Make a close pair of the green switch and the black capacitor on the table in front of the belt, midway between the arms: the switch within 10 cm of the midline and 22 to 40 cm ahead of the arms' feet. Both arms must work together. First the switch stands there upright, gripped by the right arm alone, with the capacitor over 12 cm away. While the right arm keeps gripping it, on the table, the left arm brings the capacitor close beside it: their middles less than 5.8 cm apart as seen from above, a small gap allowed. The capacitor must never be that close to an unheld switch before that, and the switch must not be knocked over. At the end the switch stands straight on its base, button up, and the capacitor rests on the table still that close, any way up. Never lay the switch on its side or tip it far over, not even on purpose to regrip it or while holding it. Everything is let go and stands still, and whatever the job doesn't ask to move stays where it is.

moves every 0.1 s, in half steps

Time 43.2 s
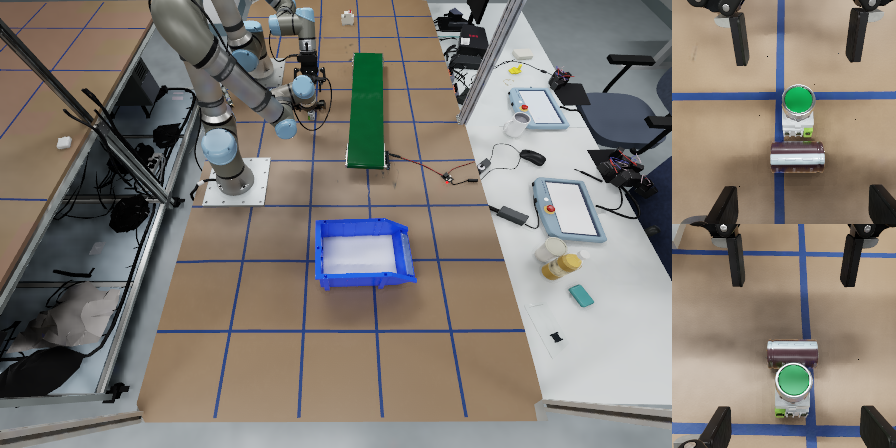C561 R467732526499580560600500502087 L467731549501588453400500499087

hold
hold
hold
hold
hold
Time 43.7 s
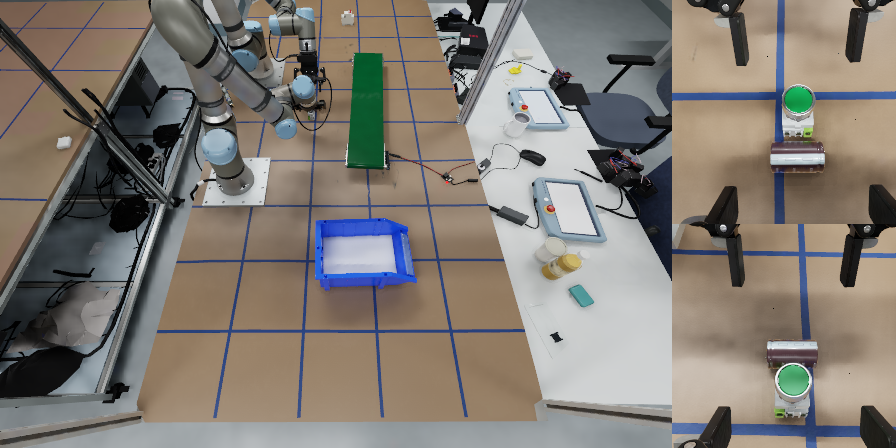C561 R467732526499580560600500502087 L467731549501588453400500499087

done
